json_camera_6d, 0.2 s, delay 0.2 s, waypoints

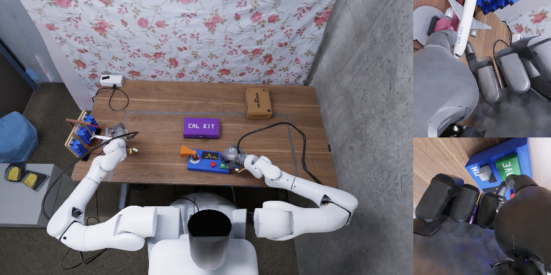R 95 142 1328, -2 49 87, 36 82 -45, 1, tips -49 -158 223, -51 -165 224, -21 -142 134, -1 -145 130, 17 -145 120. L -503 12 1331, -87 10 48, 18 -84 51, 14, tips -72 155 213, -73 180 215, -35 150 115, -16 152 116, 7 158 114. Camera 1306, 2 -49 -87
{"right": {"position": [0.095, 0.142, 1.328], "rotation": [0.932, -0.305, 0.198, 0.363, 0.816, -0.450], "gripper": 0.001, "thumb": [-0.049, -0.158, 0.223], "index": [-0.051, -0.165, 0.224], "middle": [-0.021, -0.142, 0.134], "ring": [-0.001, -0.145, 0.130], "little": [0.017, -0.145, 0.120]}, "left": {"position": [-0.503, 0.012, 1.331], "rotation": [-0.457, -0.528, -0.715, 0.179, -0.843, 0.508], "gripper": 0.014, "thumb": [-0.072, 0.155, 0.213], "index": [-0.073, 0.180, 0.215], "middle": [-0.035, 0.150, 0.115], "ring": [-0.016, 0.152, 0.116], "little": [0.007, 0.158, 0.114]}}

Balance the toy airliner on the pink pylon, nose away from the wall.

{"right": {"position": [0.096, 0.142, 1.328], "rotation": [0.932, -0.305, 0.197, 0.362, 0.817, -0.450], "gripper": 0.001, "thumb": [-0.049, -0.158, 0.223], "index": [-0.051, -0.165, 0.224], "middle": [-0.021, -0.142, 0.134], "ring": [-0.001, -0.145, 0.130], "little": [0.017, -0.146, 0.120]}, "left": {"position": [-0.503, 0.019, 1.343], "rotation": [-0.460, -0.526, -0.715, 0.187, -0.845, 0.501], "gripper": 0.000, "thumb": [-0.073, 0.154, 0.213], "index": [-0.073, 0.180, 0.215], "middle": [-0.035, 0.150, 0.115], "ring": [-0.016, 0.152, 0.116], "little": [0.007, 0.158, 0.113]}}
